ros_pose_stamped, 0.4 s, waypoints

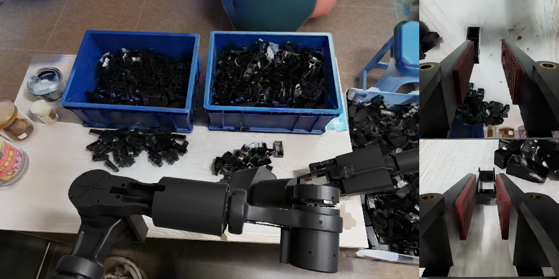R 465 52 26, -10 86 -50, 99 12 -1, 18. L 435 252 52, 22 45 -86, -90 43 0, 27. Camera 244 209 754, 43 6 -90, 5 -100 -5
right_pose: {position: {x: 0.4648, y: 0.0516, z: 0.0260}, orientation: {x: -0.576, y: -0.647, z: -0.330, w: 0.375}}
right_gripper: {position: 0.0183}
left_pose: {position: {x: 0.4353, y: 0.2516, z: 0.0525}, orientation: {x: -0.514, y: 0.818, z: 0.136, w: 0.222}}
left_gripper: {position: 0.0270}

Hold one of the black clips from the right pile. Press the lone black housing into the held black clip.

right_pose: {position: {x: 0.4631, y: 0.0533, z: 0.0237}, orientation: {x: -0.575, y: -0.647, z: -0.331, w: 0.375}}
right_gripper: {position: 0.0000}
left_pose: {position: {x: 0.4329, y: 0.2695, z: 0.0463}, orientation: {x: -0.533, y: 0.837, z: 0.067, w: 0.108}}
left_gripper: {position: 0.0284}
